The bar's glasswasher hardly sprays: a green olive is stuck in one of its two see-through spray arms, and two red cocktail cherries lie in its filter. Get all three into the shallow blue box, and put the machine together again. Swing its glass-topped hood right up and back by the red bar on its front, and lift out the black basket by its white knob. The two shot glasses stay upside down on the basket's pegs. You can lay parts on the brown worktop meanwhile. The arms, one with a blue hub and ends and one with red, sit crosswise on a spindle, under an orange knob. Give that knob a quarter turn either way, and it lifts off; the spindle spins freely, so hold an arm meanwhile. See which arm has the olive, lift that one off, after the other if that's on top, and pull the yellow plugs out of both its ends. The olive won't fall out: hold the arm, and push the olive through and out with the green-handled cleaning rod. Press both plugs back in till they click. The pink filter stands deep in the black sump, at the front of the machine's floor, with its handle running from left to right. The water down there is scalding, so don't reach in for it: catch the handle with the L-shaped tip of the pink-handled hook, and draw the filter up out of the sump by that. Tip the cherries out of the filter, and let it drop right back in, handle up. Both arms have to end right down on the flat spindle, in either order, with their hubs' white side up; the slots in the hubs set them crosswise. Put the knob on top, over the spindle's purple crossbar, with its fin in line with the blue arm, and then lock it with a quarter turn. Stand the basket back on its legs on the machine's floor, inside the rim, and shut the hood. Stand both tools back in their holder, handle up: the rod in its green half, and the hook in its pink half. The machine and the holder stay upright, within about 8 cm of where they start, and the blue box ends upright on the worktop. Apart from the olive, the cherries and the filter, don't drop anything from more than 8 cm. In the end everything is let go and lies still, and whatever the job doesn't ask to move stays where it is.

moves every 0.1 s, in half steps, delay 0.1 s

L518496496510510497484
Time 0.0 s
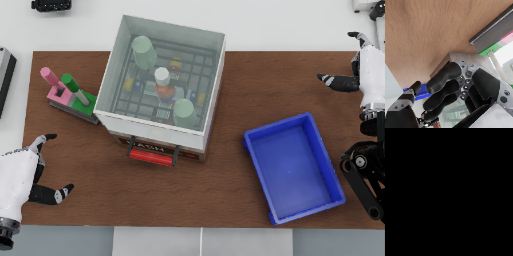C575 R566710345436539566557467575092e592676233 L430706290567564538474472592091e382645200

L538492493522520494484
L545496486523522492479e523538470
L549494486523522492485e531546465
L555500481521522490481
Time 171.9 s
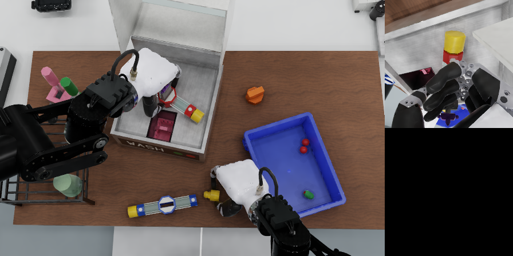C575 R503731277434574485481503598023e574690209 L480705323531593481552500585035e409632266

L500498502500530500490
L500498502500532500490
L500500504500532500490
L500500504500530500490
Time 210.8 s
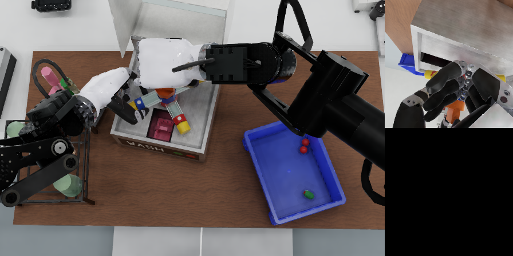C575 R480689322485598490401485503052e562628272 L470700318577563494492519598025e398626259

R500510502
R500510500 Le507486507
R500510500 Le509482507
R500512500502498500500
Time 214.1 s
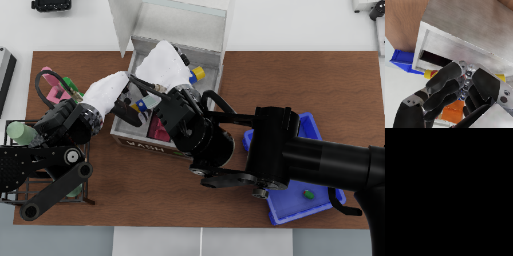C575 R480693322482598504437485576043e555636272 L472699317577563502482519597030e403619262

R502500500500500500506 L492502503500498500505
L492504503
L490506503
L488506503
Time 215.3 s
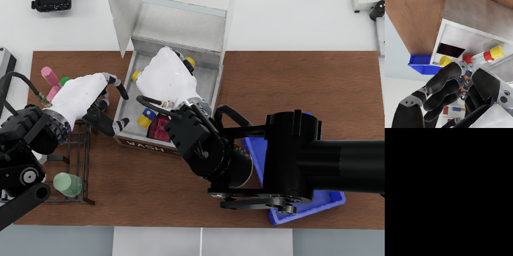C575 R483682314479597509431479569052e558611269 L461686309573568498495509599037e392609250

R556492475505488506494 L436478480513510511500
R568494480501490510494e576476477 L429490474513510511500
R573494484499490510500e580478471 L425496472513510509500
R573496490493498511500 L423506473511510509505
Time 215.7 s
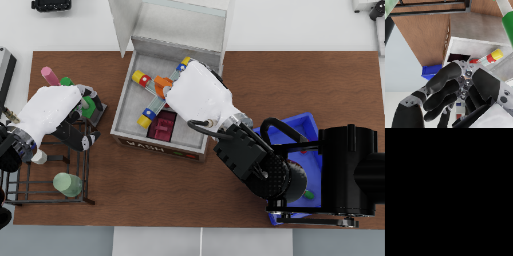C575 R494680309473596510426472561051e572606266 L451683303567574496507499600037e386605238

R576498495487506511500 L421514473509510509505
R576498497483508512500 L421518473507508511500
R546498500491506507500 L445512487505500508500
R544498502489508507500 L447520489505504506500
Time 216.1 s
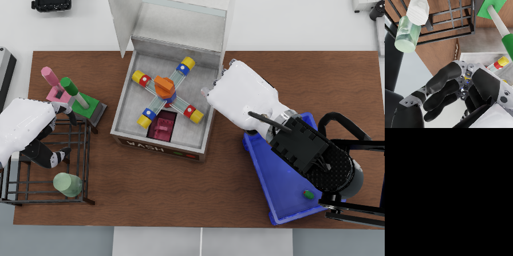C575 R508679307466594503429472565051e587605259 L439684297562578494518493598039e381605226

R556498495483510510500 L436532482505512510500
R568496502483514510500 L424536479505510512500
R562496501483512510500 L436534484505510508500
R554496501485512507500 L447532489503506506500
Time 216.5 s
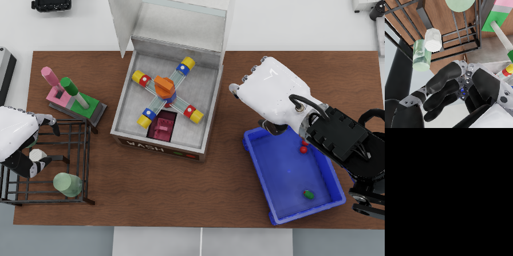C575 R519679307460591495435476572051e596605252 L430689293558581491529489595039e380606222

R546496502488510505500 L457530492501504508500
R536496501490508505500 L467526493501504506500
R530498501492508505500 L471520494500504504500
R516498503 L478516496
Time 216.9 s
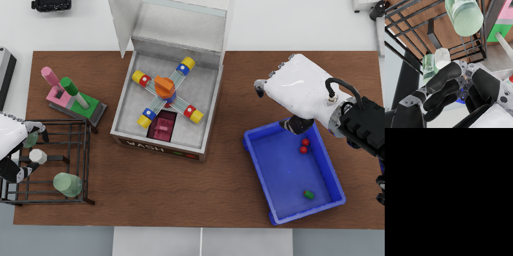C575 R527678307455589490441479578051e601605247 L424693292555583490535488593039e380606222

R514498501496502502500 L484514497
R516498499 L486512497500498504500
R516500501496504502500 L484512497
R514500501 L484512499498500504500
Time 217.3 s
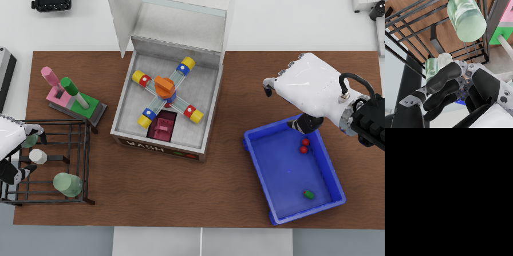C575 R530678307454588488443480580051e603605244 L422695291555583489536488592039e380607223

R512500499496502500500 L484512499
R512500499496504500500 L486512499
R512498501 L486512497
R510498501 L486510497500498502500
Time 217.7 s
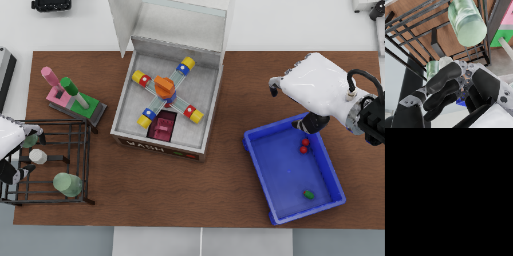C575 R532678307453587487445482581051e604605243 L421696291554584488538489592039e380607224

R506500499 L488508499
L488506499
L488506499
L488506499
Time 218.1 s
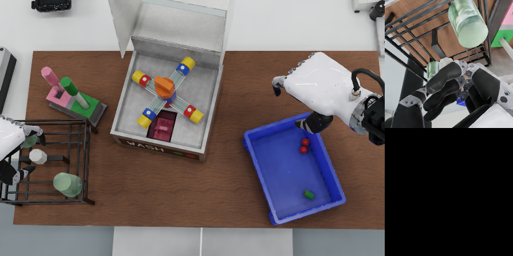C575 R533678307453587488445482582051e605605242 L421696291554584488538488592039e380607225

L488506499
L488506499
L488506499
L492502501
L494502501
hold
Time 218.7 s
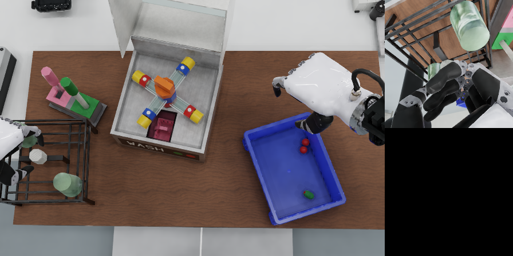C575 R533678307453587487445482582051e605605242 L420697291553584489537489592039e380607225

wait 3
L498508500
L500516502
L502520502
L502516502
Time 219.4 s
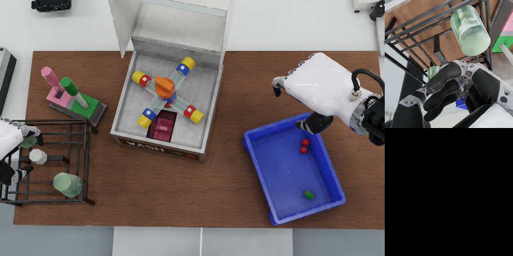C575 R533678307453587487445482582051e605605242 L419699291553584489537489592039e381608226

L502510500
L502510500
L502510502
L502512502
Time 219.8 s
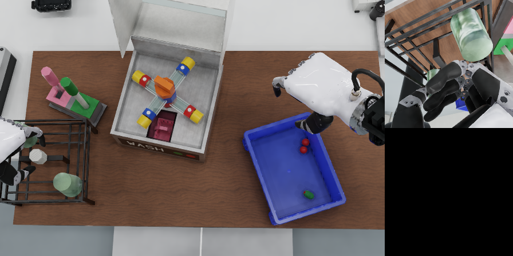C575 R533678307453587487445482582051e605605242 L420701292553584489537489592039e381609228

L502512502
L502508500
L502504498500500500460e497506494
L500502500500500500460e497506492
